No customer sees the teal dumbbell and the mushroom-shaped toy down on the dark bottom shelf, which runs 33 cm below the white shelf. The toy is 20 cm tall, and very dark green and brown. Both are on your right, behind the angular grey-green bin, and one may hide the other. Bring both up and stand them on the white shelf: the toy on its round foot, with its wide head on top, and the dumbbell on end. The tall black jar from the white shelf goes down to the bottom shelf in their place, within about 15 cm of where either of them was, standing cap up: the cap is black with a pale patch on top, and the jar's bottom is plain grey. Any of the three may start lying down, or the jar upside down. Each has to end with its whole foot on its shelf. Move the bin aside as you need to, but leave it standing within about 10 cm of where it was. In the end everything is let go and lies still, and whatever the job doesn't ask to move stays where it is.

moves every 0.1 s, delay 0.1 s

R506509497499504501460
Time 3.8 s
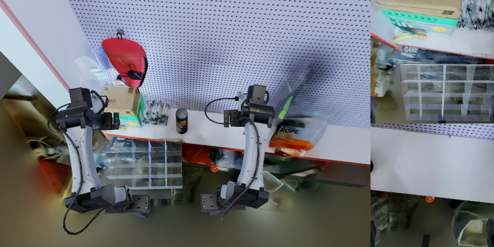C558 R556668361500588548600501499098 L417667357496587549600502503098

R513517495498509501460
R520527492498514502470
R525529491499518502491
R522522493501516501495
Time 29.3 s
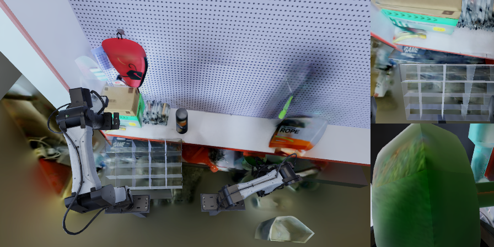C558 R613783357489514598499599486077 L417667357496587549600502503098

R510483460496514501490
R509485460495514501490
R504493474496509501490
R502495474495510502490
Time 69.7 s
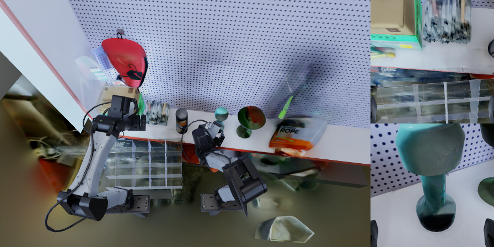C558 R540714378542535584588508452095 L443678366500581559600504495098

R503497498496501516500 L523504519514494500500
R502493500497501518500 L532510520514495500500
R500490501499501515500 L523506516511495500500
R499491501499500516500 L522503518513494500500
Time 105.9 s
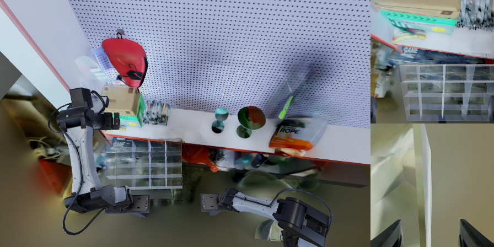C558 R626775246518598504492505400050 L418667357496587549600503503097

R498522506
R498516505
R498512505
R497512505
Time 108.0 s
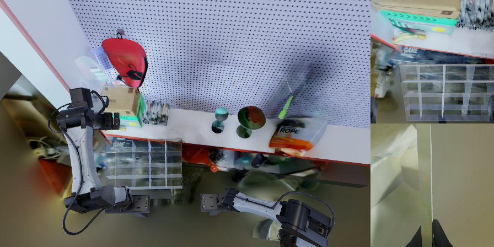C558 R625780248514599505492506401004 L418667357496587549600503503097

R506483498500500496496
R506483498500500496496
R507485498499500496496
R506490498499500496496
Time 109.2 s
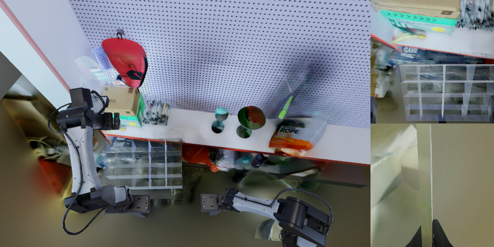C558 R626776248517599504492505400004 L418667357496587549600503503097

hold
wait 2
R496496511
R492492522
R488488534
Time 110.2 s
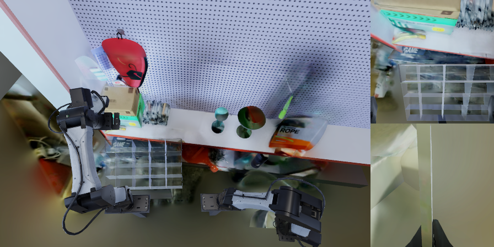C558 R620772263515599507494508400004 L418667357496587549600503503097

R488491532498504499496
R486493533497503499496
R486495532497503499496
R487496531496503499496
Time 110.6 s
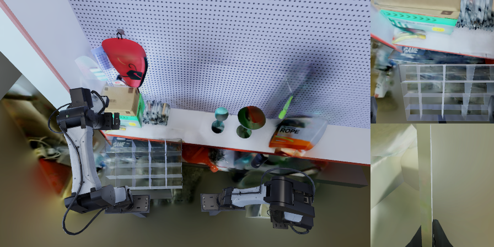C558 R615770276515599508494508401004 L418667357496587549600503503097

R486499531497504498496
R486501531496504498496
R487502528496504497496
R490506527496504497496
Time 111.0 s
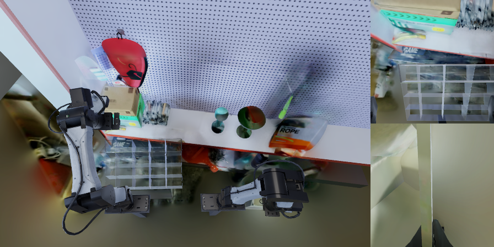C558 R608770289514599507496508400004 L418667357496587549600503503097

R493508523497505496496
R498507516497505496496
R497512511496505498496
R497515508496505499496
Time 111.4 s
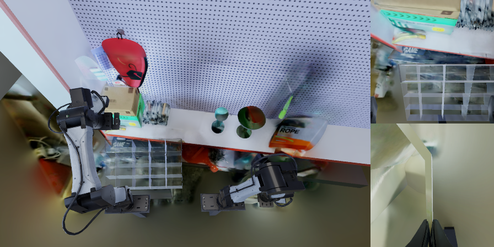C558 R606772298517598507496508400005 L418667357496587549600503503097

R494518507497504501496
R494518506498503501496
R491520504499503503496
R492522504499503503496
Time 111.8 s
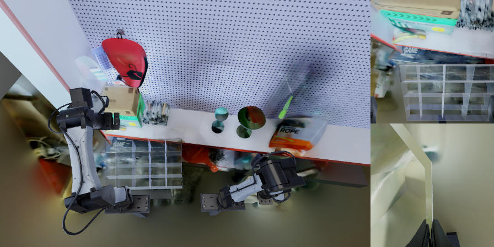C558 R607773301520598504494505400005 L418667357496587549600503503097

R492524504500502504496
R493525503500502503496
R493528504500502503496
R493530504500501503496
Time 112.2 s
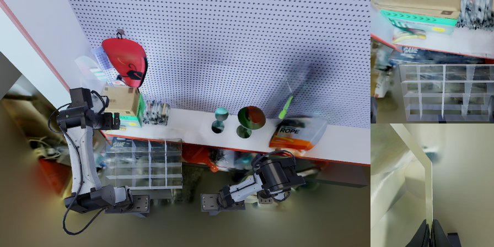C558 R607773301520598504493505400005 L418667357496587549600503503097

R493529504500501503496
R493529503500501503496
R493529503500501503496
R493530503500501503496
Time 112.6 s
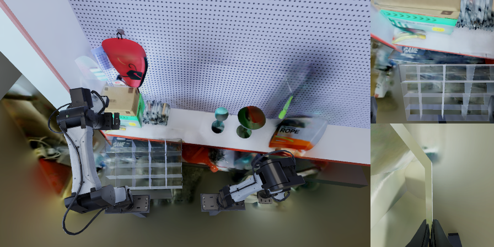C558 R607773301521598504493505400005 L418667357496587549600503503097

R492530503500500503496
R493529503500500503496
R493529503500500503540
R493529503500500503540
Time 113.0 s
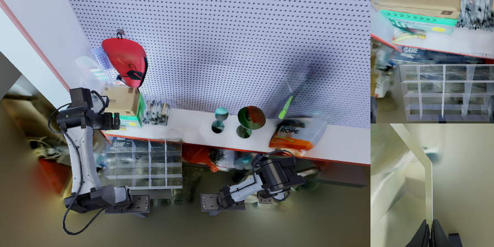C558 R608774302521598504492506400010 L418667357496587549600503503097

R491527500499500504533
R502507499498500499507
R506502498497500497500
R502503496496501499500
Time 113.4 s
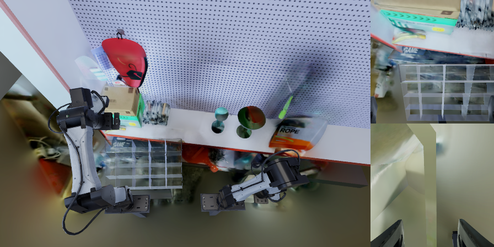C558 R605781303517598507492508401048 L418667357496587549600503503097

R501503495496501500500
R499503495496500500500
R499503495496500501500
R498503495497500501500
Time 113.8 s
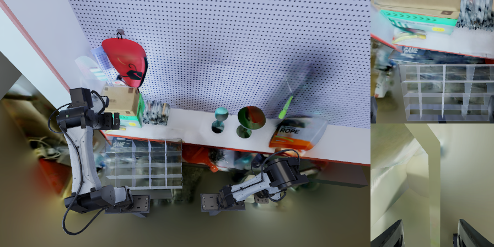C558 R605781303518598506492507401048 L418667357496587549600503503097

R498503497
R498502497
R498501499
hold
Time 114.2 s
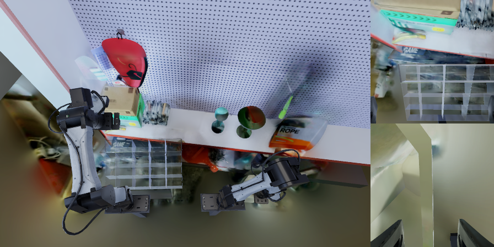C558 R605781302517598504492505400048 L418667357496587549600503503097

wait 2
R498490499
R496480499
R495470499
R494465499
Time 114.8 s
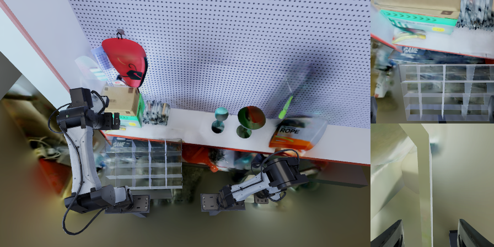C558 R605779302517598504492505400048 L418667357496587549600503503097

R488464497
R483465496499500503500
R480464496499500504500
R480463496499500505500
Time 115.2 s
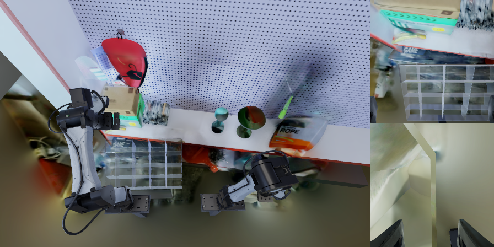C558 R606766303521598505492506400048 L418667357496587549600503503097

R480465496499500505500
R483466496499500505500
R489476498499500504500
R493487499500500503500
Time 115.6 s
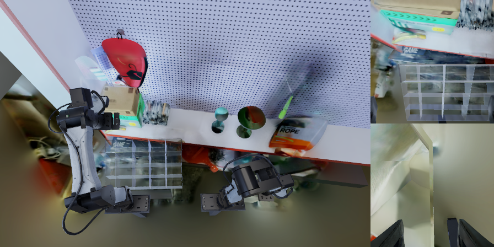C558 R602755302519598504492506400048 L418667357496587549600503503097

R494495499
R496497500
R500496501
R502496501
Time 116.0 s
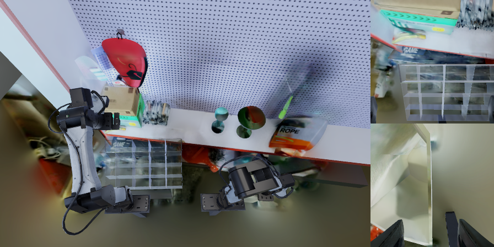C558 R600754301516599503492505400048 L418667357496587549600503503097

R503496501
R503496502
R503497502
R502498502
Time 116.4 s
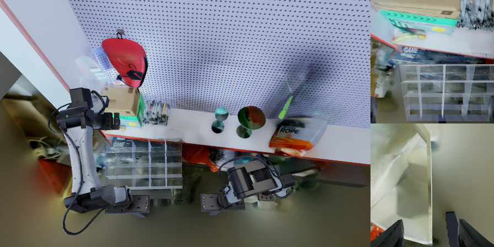C558 R600753301516599503492505400048 L418667357496587549600503503097

hold
hold
hold
hold
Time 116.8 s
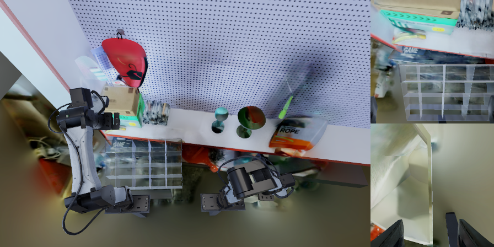C558 R601753301517598504492505400048 L418667357496587549600503503097

hold
hold
hold
hold
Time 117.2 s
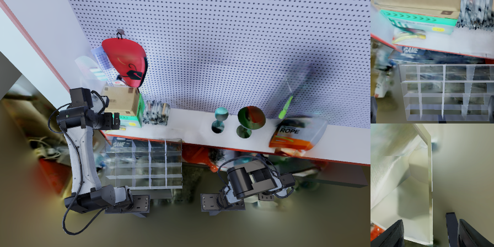C558 R601753301517598504492505400048 L418667357496587549600503503097

hold
hold
hold
hold
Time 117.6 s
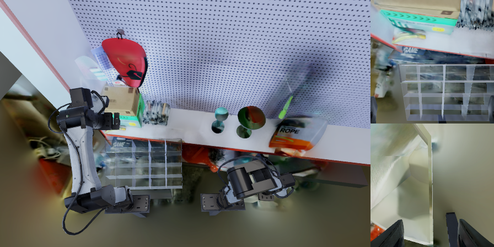C558 R601753301517598504492505400048 L418667357496587549600503503097

done
